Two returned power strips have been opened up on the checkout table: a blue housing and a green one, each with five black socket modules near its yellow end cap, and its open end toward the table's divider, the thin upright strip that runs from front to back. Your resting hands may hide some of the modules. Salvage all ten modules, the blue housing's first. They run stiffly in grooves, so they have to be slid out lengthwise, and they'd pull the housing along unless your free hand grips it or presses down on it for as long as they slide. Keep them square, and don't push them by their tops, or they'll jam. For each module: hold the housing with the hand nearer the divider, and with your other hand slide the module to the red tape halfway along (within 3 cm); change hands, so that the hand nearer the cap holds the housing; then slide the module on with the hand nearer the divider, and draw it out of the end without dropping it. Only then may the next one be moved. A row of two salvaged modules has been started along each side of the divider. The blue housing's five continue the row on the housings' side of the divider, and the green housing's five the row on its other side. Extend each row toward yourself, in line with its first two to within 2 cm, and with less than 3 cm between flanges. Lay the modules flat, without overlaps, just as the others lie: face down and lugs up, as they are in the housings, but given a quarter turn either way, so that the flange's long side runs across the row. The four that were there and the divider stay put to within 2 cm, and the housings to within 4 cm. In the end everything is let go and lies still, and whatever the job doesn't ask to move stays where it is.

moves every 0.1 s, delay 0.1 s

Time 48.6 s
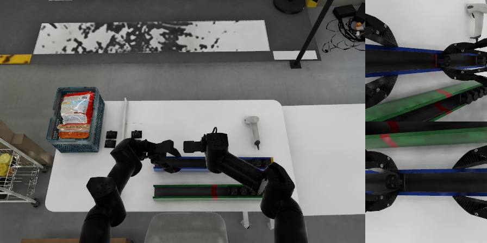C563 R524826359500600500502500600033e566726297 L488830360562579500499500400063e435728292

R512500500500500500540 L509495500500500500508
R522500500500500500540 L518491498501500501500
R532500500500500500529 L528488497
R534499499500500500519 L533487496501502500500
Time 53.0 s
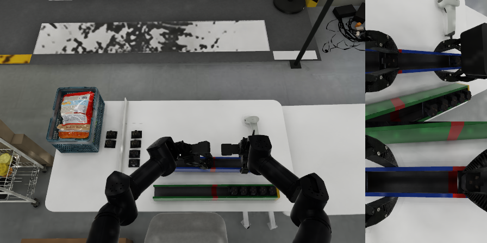C563 R564833359500600500502500600062e588724289 L525824359561579504499506400033e445728293

L467500503496500500490
L464500503496500500490
L469501503
L468500503
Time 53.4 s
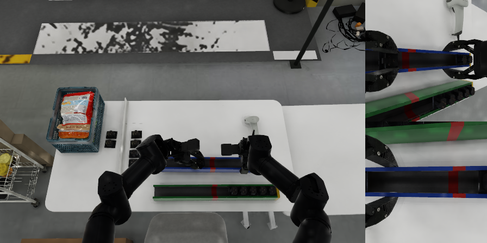C563 R563833359500600499502501600062e588724289 L514824359562579500498501400032e439727293

L465500501
L469501501
L471500500
L467500499
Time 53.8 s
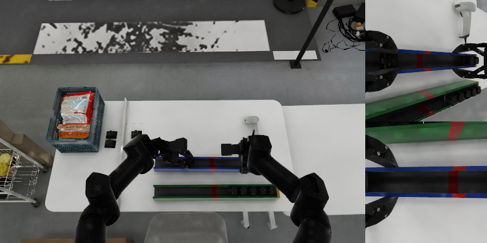C563 R563833359500600500502500600062e588724289 L501824360561579500499501400032e430727292

L469501501
L471500501
L467500500
L467501501
